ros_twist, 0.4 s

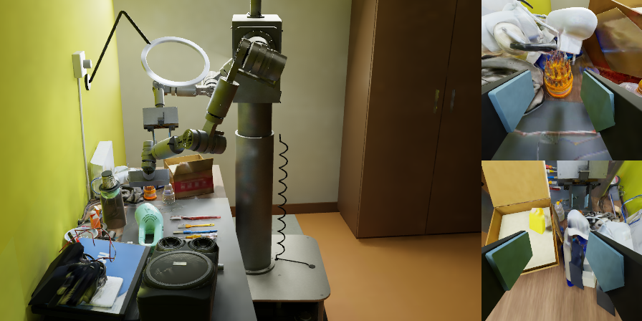R 411 -145 202, -12 68 -72, 98 18 1, 59. L 438 63 76, 16 -79 -59, -98 -19 -1, 50. Base. Camera 62 1986 883, 0 -94 -34, -100 0 0

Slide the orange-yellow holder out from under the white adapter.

right_twist: {linear: {x: 0.000, y: 0.000, z: 0.000}, angular: {x: 0.00, y: 0.00, z: 0.00}}
right_gripper: {position: 0.060}
left_twist: {linear: {x: 0.015, y: -0.064, z: -0.028}, angular: {x: 0.00, y: 0.00, z: 0.00}}
left_gripper: {position: 0.051}
cmd_vel: {linear: {x: 0.000, y: 0.000}, angular: {z: 0.000}}
